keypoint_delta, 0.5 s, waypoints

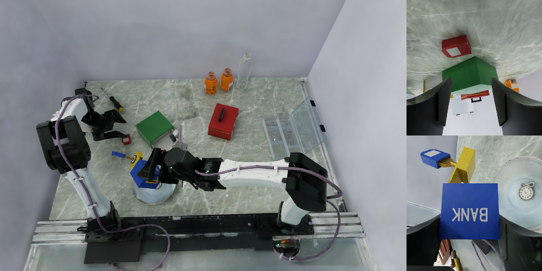R -172 768 316, -77 50 40, 60 77 20, 74. L -342 881 568, 29 94 18, -14 -15 98, 62. Camera 952, 0 85 52, 100 0 0

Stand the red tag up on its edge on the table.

R457478579590647431570547377 L487514493498512483523488477
